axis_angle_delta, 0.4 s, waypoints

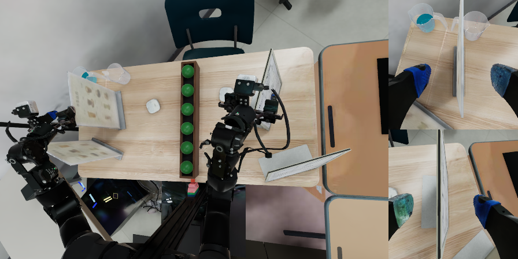R 425 -270 319, 64 -42 -64, -28 -91 32, 66. L 399 388 334, 71 16 -69, 19 -98 -3, 66. Camera 298 -203 850, 5 22 -97, 0 -97 -22

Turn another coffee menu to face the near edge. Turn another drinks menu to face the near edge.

right position: 0.3 0.6 -0.2; rotation: -0.03 0.29 0.96 1.6; gripper: 6.7
left position: 0.3 -0.3 0.2; rotation: 0.02 -0.02 -1.00 1.0; gripper: 6.7
